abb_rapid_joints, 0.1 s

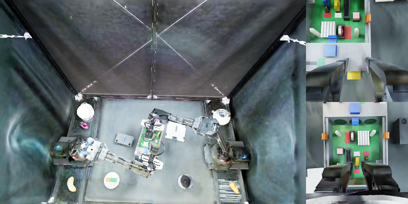R joints -23 30 -13 19 75 -102, 120 2 79, -29 8 -95, 27 96 0, 16. L joints -17 30 -6 34 71 -106, -32 -10 70, 53 -14 -84, -25 -97 0, 25. Camera -227 6 1251, 45 -1 -89, 2 -100 2
T_ROB_R: MoveAbsJ [-23.2,30.3,-13.4,18.8,75.1,-101.6], vmax, fine, tool0;
T_ROB_R: g_MoveTo 16.2;
T_ROB_L: MoveAbsJ [-17.0,29.8,-5.8,34.2,71.3,-106.0], vmax, fine, tool0;
T_ROB_L: g_MoveTo 25.3;

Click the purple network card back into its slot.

T_ROB_R: MoveAbsJ [-25.4,29.4,-20.0,18.3,84.1,-101.0], vmax, fine, tool0;
T_ROB_R: g_MoveTo 15.9;
T_ROB_L: MoveAbsJ [-16.6,30.2,-5.8,33.7,70.6,-106.2], vmax, fine, tool0;
T_ROB_L: g_MoveTo 24.7;
